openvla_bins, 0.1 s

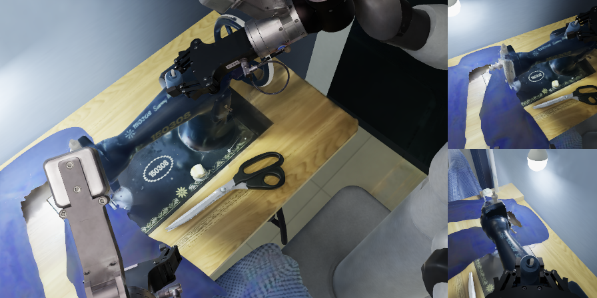R -75 -104 696, -87 40 29, -25 -87 43, 22. L -108 139 539, -17 -9 98, 93 -33 14, 71. Camera 783, 0 -45 -89

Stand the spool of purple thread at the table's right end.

128 122 115 128 128 128 56 128 128 128 128 128 128 255
